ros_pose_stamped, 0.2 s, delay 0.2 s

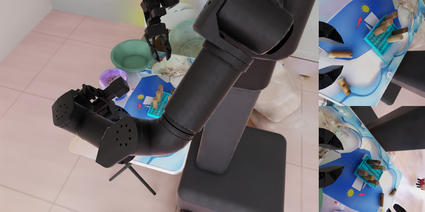R 275 -169 100, -46 57 -68, 78 62 0, 34. L 301 160 70, -43 -36 -83, -63 78 0, 46. Camera 23 671 892, 19 -59 -79, -95 -30 0
right_pose: {position: {x: 0.2746, y: -0.1692, z: 0.1000}, orientation: {x: -0.397, y: -0.826, z: -0.173, w: 0.361}}
right_gripper: {position: 0.0336}
left_pose: {position: {x: 0.3006, y: 0.1597, z: 0.0695}, orientation: {x: 0.319, y: -0.901, z: 0.099, w: 0.276}}
left_gripper: {position: 0.0455}

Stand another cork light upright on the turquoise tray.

right_pose: {position: {x: 0.2744, y: -0.1690, z: 0.0999}, orientation: {x: -0.398, y: -0.826, z: -0.173, w: 0.361}}
right_gripper: {position: 0.0335}
left_pose: {position: {x: 0.2993, y: 0.1584, z: 0.0453}, orientation: {x: 0.319, y: -0.901, z: 0.101, w: 0.275}}
